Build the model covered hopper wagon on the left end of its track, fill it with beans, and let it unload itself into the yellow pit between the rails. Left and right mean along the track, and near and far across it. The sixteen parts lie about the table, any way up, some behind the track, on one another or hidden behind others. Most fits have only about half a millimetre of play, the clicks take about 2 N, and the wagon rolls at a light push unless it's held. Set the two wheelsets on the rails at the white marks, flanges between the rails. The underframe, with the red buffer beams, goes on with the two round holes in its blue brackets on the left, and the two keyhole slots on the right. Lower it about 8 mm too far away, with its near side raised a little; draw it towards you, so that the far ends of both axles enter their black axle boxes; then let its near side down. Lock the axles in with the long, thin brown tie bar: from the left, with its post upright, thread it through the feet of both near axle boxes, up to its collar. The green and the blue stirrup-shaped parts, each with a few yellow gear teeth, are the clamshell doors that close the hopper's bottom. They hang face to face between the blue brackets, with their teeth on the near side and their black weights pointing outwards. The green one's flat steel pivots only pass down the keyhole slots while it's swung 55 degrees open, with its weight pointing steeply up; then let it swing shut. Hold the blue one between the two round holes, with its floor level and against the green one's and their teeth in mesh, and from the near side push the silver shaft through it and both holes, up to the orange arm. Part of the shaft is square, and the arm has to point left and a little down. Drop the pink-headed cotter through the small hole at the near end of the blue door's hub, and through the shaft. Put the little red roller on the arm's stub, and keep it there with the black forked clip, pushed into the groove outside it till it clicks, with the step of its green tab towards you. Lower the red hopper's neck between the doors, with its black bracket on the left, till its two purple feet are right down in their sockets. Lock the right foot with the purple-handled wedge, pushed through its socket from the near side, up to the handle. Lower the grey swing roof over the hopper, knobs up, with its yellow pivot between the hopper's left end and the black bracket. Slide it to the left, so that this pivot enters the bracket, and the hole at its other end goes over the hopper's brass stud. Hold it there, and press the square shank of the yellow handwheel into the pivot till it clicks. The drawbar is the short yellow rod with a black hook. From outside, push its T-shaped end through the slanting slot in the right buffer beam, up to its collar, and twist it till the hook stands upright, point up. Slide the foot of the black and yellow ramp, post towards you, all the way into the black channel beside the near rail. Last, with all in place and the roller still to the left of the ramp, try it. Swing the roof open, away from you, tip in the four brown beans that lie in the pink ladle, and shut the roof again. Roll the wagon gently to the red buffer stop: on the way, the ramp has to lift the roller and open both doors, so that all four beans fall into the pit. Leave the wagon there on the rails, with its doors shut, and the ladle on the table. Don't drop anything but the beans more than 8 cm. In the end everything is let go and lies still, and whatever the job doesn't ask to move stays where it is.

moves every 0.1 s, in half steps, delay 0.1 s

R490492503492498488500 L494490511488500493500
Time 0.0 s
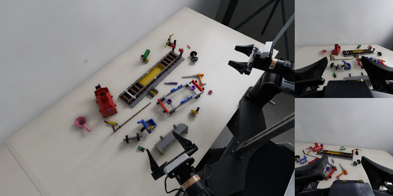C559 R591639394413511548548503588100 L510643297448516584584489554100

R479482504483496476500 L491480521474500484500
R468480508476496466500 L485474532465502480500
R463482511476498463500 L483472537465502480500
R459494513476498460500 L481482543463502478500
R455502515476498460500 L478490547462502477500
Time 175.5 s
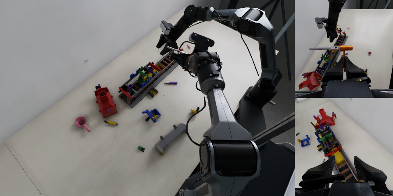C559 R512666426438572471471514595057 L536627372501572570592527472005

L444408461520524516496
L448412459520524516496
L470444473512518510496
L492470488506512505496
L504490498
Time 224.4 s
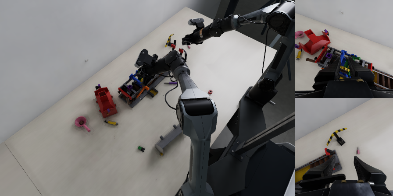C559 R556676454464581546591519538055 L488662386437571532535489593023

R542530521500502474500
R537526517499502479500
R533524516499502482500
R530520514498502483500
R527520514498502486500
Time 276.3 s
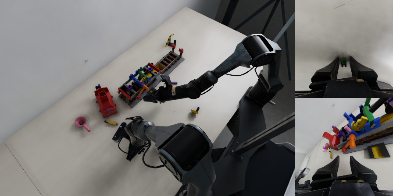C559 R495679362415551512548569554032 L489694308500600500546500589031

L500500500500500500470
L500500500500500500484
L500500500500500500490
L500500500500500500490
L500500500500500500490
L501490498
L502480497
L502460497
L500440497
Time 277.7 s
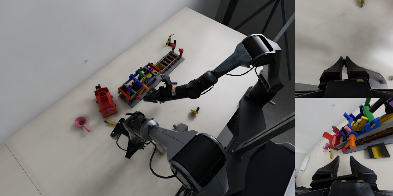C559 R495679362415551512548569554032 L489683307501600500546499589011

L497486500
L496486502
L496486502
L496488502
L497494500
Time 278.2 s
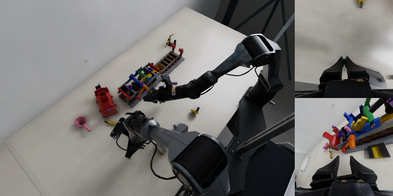C559 R495679362415551512548569554032 L489681307500600501546499589011

hold
hold
hold
R523468500501490506518 L511480522509490495490
R547438502504480511518 L526460544520478491490
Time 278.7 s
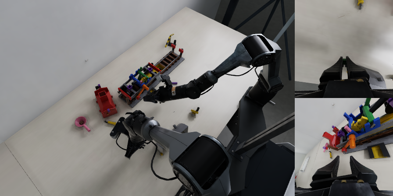C559 R497678362414551511547568556040 L489680307500600501545499589011

R557420499506476515510 L533450555526472487490
R554420502506476515500 L536452554526472487490
R547430502504480514500 L534460547523476488490
R553428501504478514500 L536454554526474487490
R560420499506474515500 L538448561531472487490
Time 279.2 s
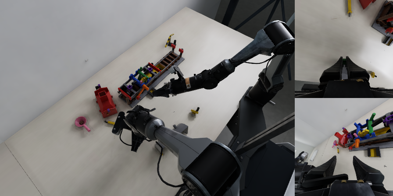C559 R507664361410543499532570564050 L493672316504599517529483594011

R562418499506474515500 L540440568535468485490
R561418497507474513500 L542438569535468485490
R557426499507476513500 L541438571535466485490
R554434500507476511500 L539436572535466485490
R553444501507478508500 L537436573537466483491
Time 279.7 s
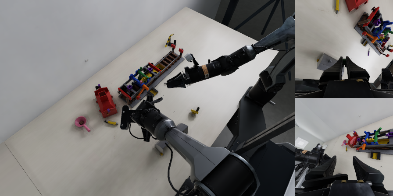C559 R520644360407531482509569572050 L502659328508591540504460591011

R548446500505480507500 L535434574538466484491
R548448500505480507500 L535434574538464484490
R547450499505482507500 L535432572538464484490
R533468501503488502500 L532436566535466485491
R516488500500494500500 L528444558531470487491
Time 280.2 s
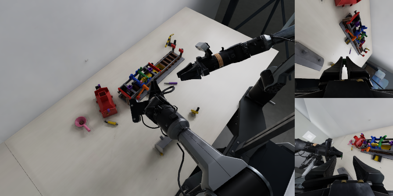C559 R529632359408526470494565575050 L509647341504579561480441578011

R503500505 L522454549524476489491
R499504507 L514468534516484493491
R499504507 L510472529515486494491
R499504507 L510474526515488497491
R501504506 L508476525514488498490
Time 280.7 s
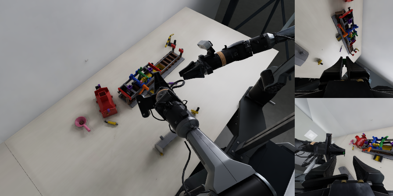C559 R530631359409526469494566575050 L512641347501572569467435568011

R499504504 L508478522511490499491
L505482519511492499491
L505482519510494500491
L505480519510494500491
L506480518511492499491
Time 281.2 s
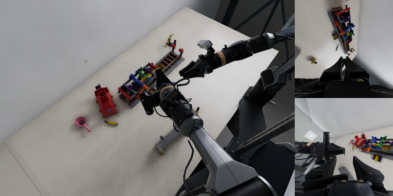C559 R530632359408526470494566575050 L514638351498568573462432562011

L503484515508494499491
L501488511507496501491
L501492508
L501492508
L501494506
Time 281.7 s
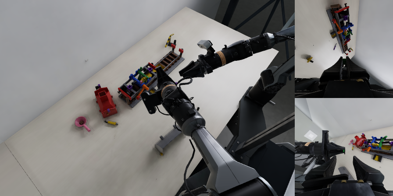C559 R530632359408526470494566575050 L514637352497566575459431559011

L501494506
L499494504
L500496503
hold
hold
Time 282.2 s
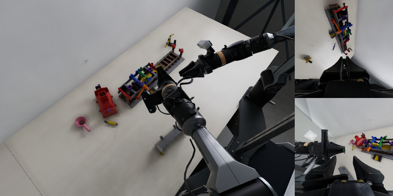C559 R530632359409527470494566575050 L514636353496565576459430558011

hold
hold
R487502494500500500467
R475506490500500500467
R463506488500500500480
R459502488
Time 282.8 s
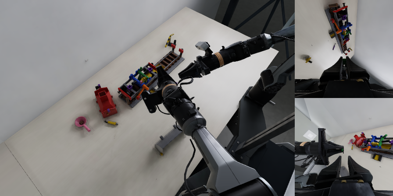C559 R528634359409528470496567574019 L514636353496565576459430558011

R469498491
R473496492
R478496493
R476496491
R478496493
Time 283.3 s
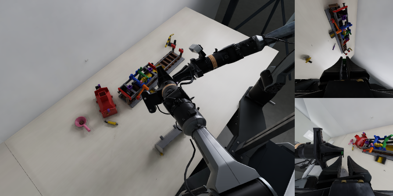C559 R522636357409528469495567574017 L514636353496565576459430558011

R478496493
R479496494
R482498493
R488496496
R491496498
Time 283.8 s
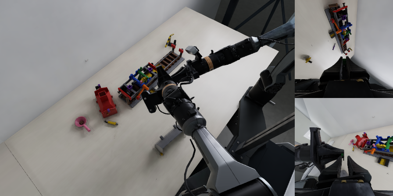C559 R519636356409527469495567574017 L514636353496565576459430558011

R494494498
R496494499
R496494499
R496494499
R496496499
hold
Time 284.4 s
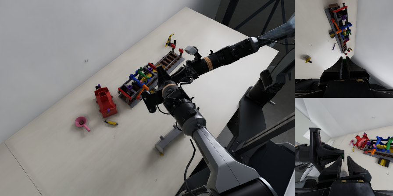C559 R518636356409527470495567575017 L514636353496565576459430558011

hold
hold
hold
R500500500498500499483
R500500500498500499483
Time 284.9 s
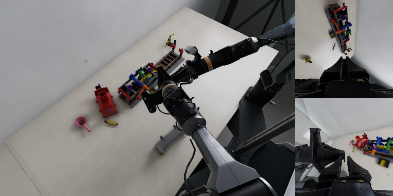C559 R518636356409527470495566575004 L514636353496565576459430558011

hold
hold
hold
hold
hold
hold
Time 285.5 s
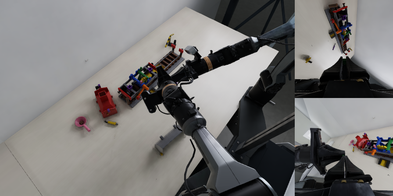C559 R518635356409527470495566575002 L514636353496565576460430558011

hold
hold
L500500500499500502514
L499500502499500502514
L500500500500500500511
